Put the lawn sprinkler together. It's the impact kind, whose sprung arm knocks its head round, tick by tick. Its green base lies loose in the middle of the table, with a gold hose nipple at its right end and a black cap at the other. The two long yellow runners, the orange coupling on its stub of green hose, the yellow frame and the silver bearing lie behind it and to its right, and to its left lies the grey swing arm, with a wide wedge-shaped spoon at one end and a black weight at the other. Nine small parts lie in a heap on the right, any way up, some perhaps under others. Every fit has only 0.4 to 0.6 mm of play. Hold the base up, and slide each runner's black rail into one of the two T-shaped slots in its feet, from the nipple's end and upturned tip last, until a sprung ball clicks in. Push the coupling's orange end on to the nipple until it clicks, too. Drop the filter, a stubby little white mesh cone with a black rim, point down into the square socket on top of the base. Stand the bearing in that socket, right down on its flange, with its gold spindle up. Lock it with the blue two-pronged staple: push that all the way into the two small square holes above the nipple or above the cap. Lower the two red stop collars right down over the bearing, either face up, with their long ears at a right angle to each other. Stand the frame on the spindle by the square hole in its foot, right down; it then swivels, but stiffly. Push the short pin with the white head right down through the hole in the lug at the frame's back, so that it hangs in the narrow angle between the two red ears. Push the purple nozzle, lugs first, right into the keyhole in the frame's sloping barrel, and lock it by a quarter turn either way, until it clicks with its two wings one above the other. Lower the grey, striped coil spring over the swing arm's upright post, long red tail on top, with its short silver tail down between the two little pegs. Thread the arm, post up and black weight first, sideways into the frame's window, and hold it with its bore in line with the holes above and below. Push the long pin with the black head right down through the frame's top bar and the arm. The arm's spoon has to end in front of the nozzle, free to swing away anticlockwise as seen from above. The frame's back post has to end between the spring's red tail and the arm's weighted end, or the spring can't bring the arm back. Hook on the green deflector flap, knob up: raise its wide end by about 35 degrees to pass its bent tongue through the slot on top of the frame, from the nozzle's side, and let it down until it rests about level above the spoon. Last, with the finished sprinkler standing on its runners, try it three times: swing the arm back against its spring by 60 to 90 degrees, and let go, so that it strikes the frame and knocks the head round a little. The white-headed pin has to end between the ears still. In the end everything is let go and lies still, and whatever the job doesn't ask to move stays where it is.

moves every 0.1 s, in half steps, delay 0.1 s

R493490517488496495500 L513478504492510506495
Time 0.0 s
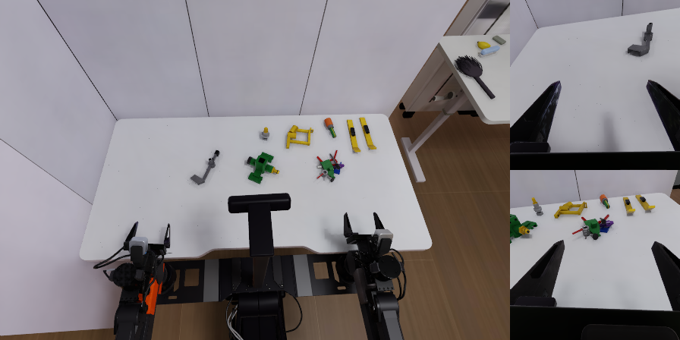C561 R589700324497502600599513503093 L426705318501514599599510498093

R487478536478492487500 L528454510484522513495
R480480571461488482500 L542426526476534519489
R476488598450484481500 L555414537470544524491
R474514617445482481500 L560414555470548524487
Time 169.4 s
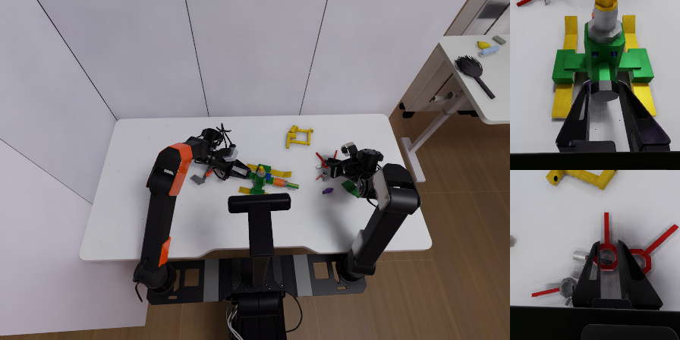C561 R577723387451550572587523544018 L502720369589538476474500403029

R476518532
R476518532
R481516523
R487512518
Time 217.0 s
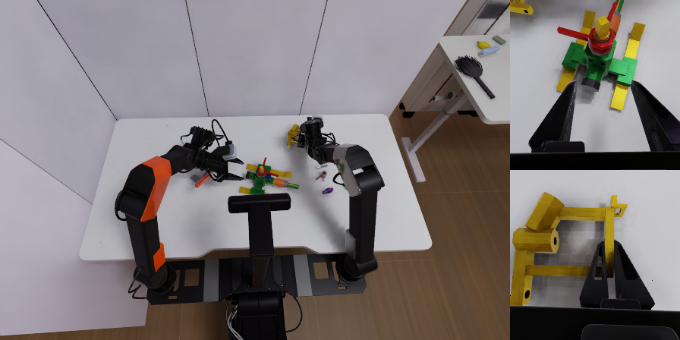C561 R564723415510564576599502485009 L497706365582557505506500400058

R497480504
R497486504
R497486504
R497486504
R497486504
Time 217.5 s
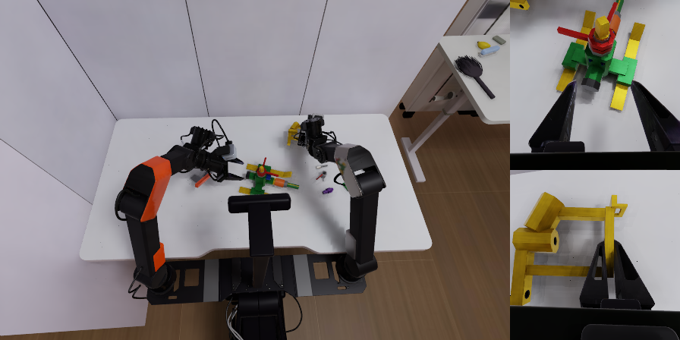C561 R564721416510563577599502485009 L497706365582557505506500400058

R497488504
R498494501
hold
hold
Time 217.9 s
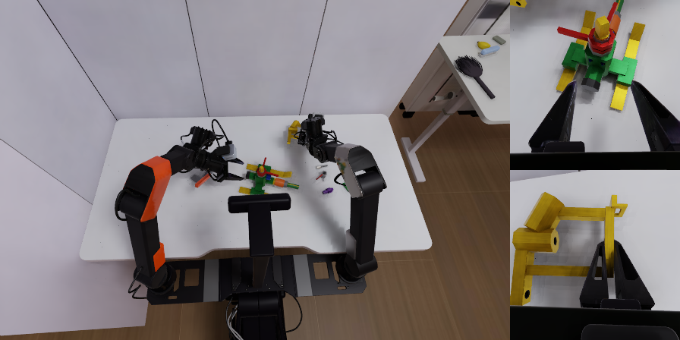C561 R564719416510562578599503485009 L497706365582557505506500400058

hold
hold
R483492497501486497492 L497504486498488505500
R464482496504472494492 L494506471496478509500
R447466493508458489492 L497512459492466511500
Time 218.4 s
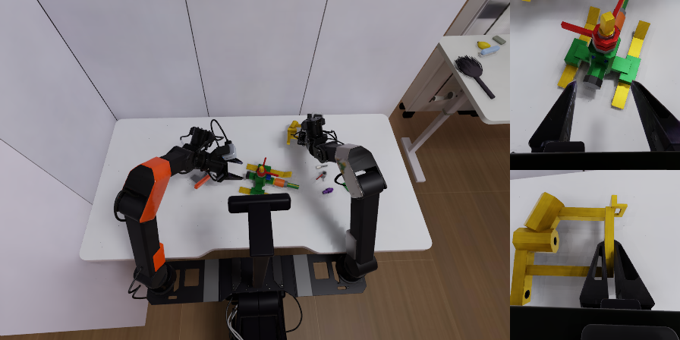C561 R562718416506561579600501491009 L496707365580559509512499401058

R436454490512450487492 L504516460491458509500
R432448485516446487492 L521526476491452505500
R435444482520448485492 L537530490493452499500
R437444478521450485492 L545522495495454491500
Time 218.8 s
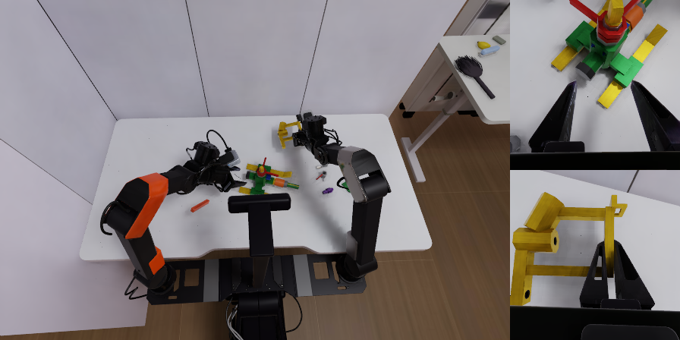C561 R551711415483555582596491526009 L497709362570564531545494411058

R437444474524448485492 L543518492494454485500
R440444470526450485492 L537508488496454479500
R445444467526452485492 L535502484496458475500
R445442463528454485492 L528494481496460471500
